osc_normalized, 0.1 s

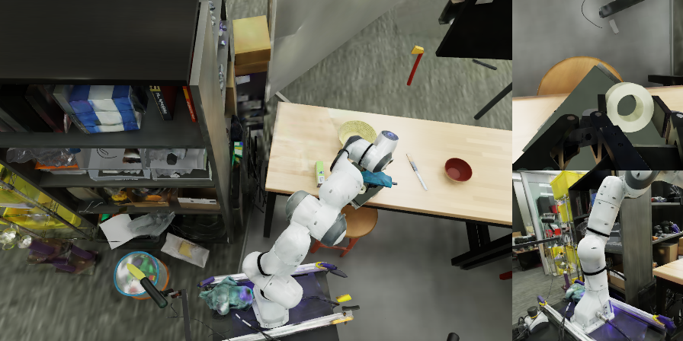R 348 -508 150, -24 13 -96, 40 92 2, 45. Camera -170 107 1564, 44 -9 -89, -17 -98 1

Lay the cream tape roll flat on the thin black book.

[0.069, -0.028, -0.028, 0.000, 0.000, 0.009, 0.90]
